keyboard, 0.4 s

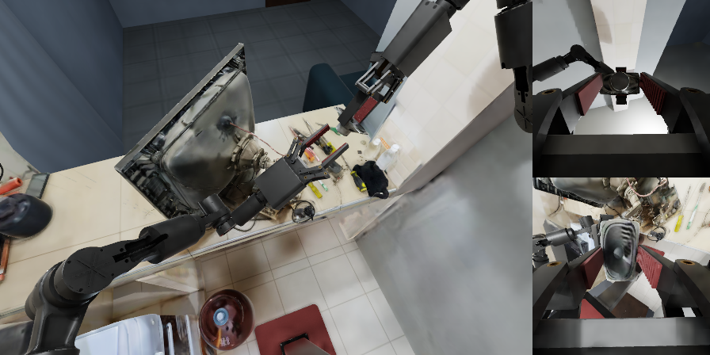R 191 365 371, -48 82 -30, 70 57 43, 49. L 163 407 354, 75 -50 45, -52 0 86, 60. Camera 864, 0 86 51, 100 0 0

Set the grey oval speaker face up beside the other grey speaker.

R> d2 r4 w1 x4
